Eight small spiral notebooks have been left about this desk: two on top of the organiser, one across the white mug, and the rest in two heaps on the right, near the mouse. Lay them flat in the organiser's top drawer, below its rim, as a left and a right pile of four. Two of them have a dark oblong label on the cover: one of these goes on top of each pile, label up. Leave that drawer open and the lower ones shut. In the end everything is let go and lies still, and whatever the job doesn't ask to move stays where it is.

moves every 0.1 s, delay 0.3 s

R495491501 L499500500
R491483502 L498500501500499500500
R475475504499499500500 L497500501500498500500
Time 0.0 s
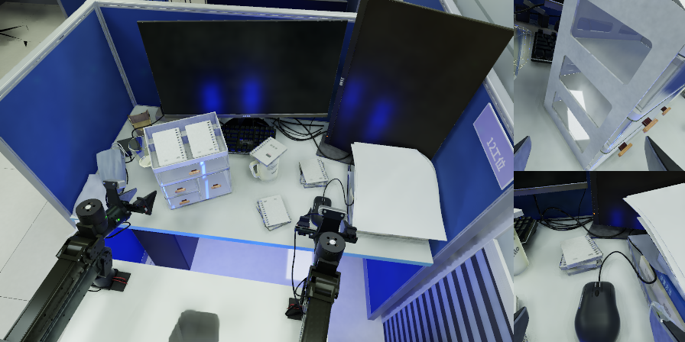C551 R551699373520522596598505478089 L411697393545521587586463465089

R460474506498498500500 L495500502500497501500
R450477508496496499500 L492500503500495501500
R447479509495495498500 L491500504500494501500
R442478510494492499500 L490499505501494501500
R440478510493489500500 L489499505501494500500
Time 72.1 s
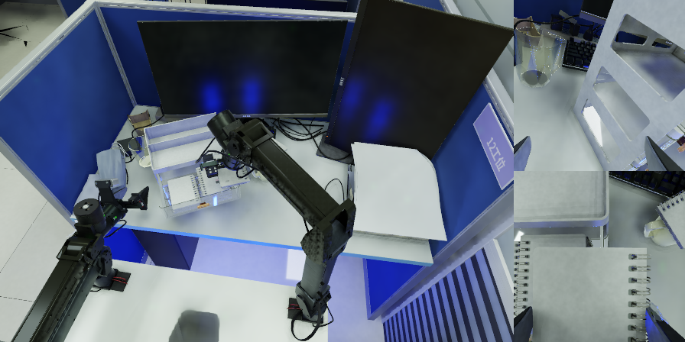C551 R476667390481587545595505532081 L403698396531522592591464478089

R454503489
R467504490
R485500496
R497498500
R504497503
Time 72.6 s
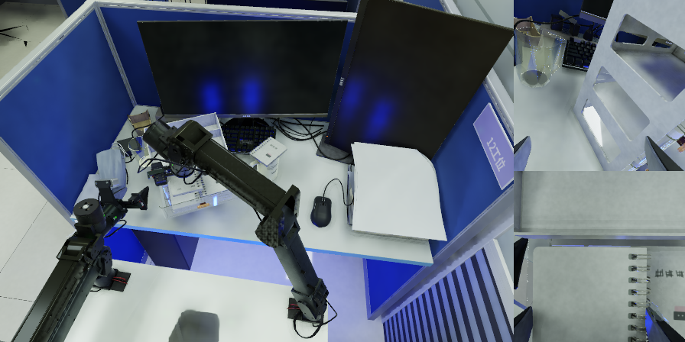C551 R446668384480589541594505534081 L403698396531522592591464478089

R503497503
R502497503
R502497502
R501497501
R501498500
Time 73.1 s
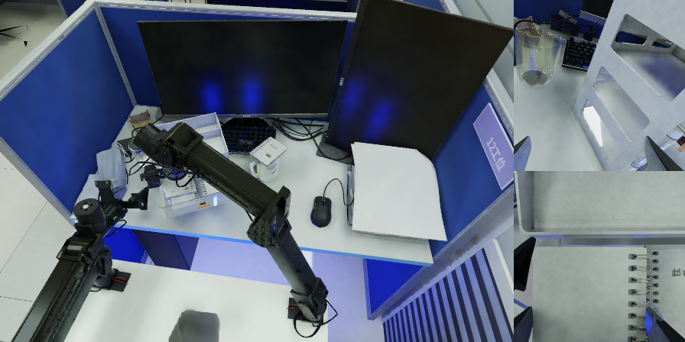C551 R444669383482589541595505532081 L403698396531522592591464478089

hold
hold
hold
hold
hold
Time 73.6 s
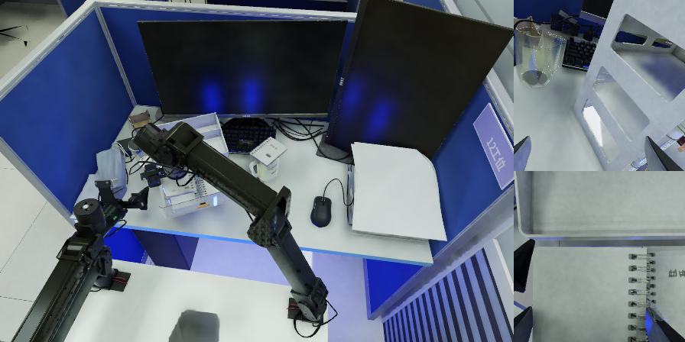C551 R444668384482589542595504532081 L403698396531522592591464478089

R498505503497500499490
R497510505494499498490
R498521503494498498490
R500530499495498498490
R496526499
R494520501
R495517501
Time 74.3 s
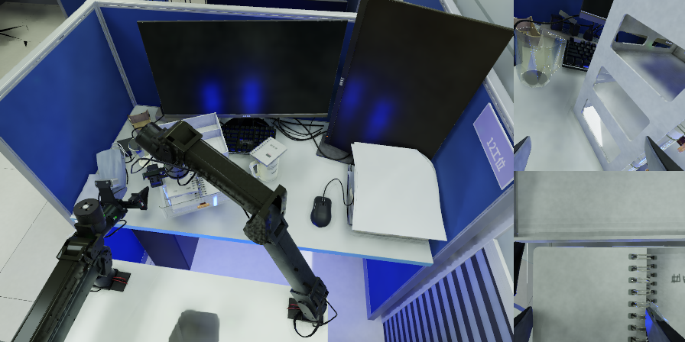C551 R445674385485591538595503532081 L403698396531522592591464478089

R496515501
R496507501
R497501500
R498500499
R498500499
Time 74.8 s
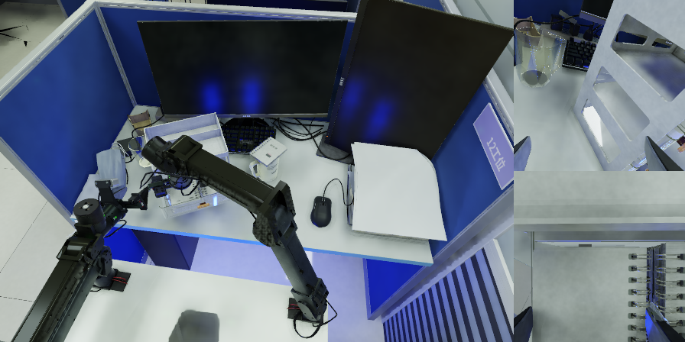C551 R444684385484592537595503532081 L403698396531522592591464478089

R498500499
R498500499
hold
hold
hold
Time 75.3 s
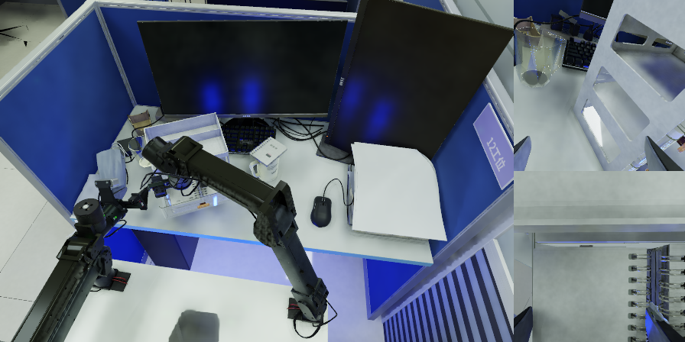C551 R444684385483591537595504532081 L403698396531522592591464478089

hold
R500500500500500500514
R500500500500500500508
R500500500500500500506
hold
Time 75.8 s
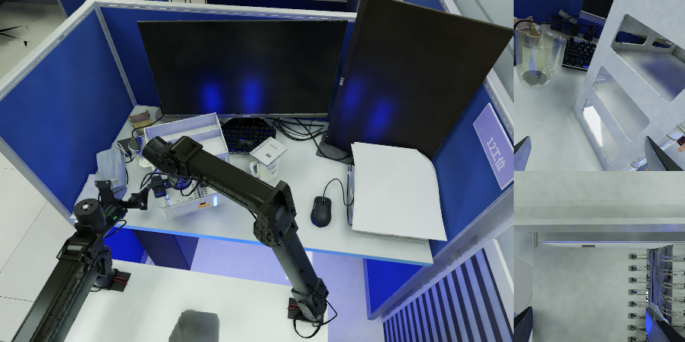C551 R444684385483591537594505533082 L403698396531522592591464478089

hold
hold
R501489500502500500500
R500478500505500501500
R501472501507501502500
R502473501508501502500
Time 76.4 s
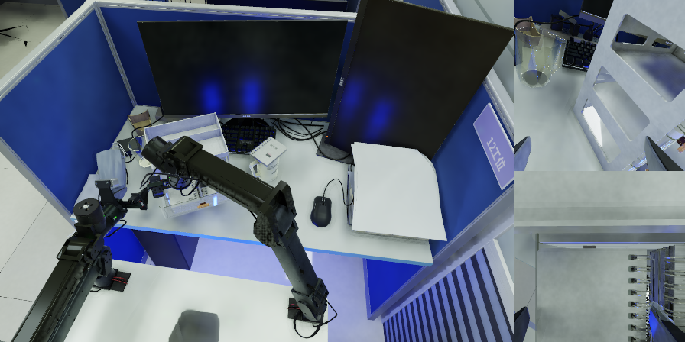C551 R444683385482591537594505533088 L403698396531522592591464478089

R515478509506502500500
R525483516503503499500
R544487526502511498500
R557488532502519497500
R561489531503527496500
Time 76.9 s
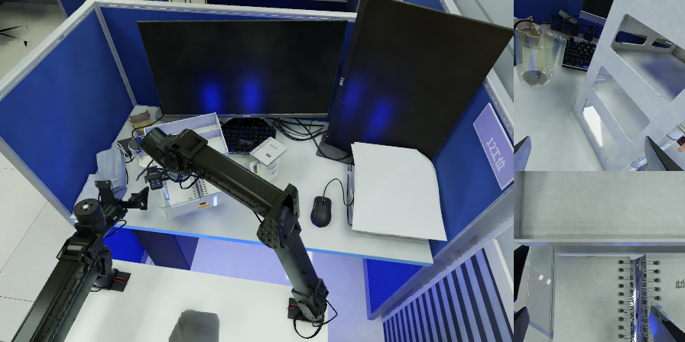C551 R446672387480587545595505532088 L403698396531522592591464478089

R560491529503532496500
R557493526503535496500
R555496527504536496500
R553505528503536495500
R553509529503536495500
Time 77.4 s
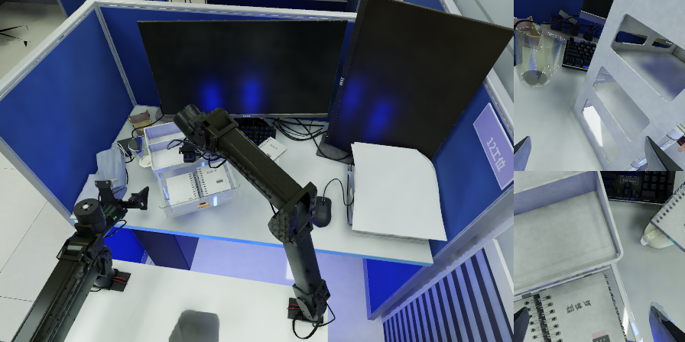C551 R475664403504584554599501490088 L403698396531522592591464478089

R549520532503534496500
R545529534503531496500
R535541537502524497500
R528548537502517497500
R518543531502509498500
